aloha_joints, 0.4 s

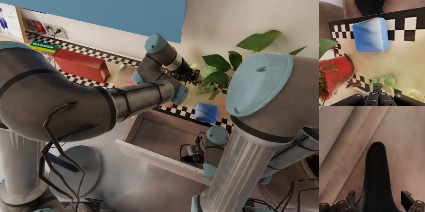R joints 79 -59 156 -187 -90 68, 293 -226 132, 0 0 -100, 98 18 0, 80. L joints 49 -56 92 -157 -116 -30, 586 -183 391, 6 -63 -77, 33 74 -58, 0. Camera 66 -3 1018, 52 -1 -85, 0 -100 1
[0.855, -0.981, 1.607, -2.734, -2.026, -0.527, 0.00, 1.372, -1.031, 2.717, -3.256, -1.568, 1.195, 0.91]

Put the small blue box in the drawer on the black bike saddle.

[0.797, -0.812, 1.560, -2.867, -2.112, -0.567, 0.00, 1.372, -1.031, 2.717, -3.256, -1.568, 1.195, 0.92]
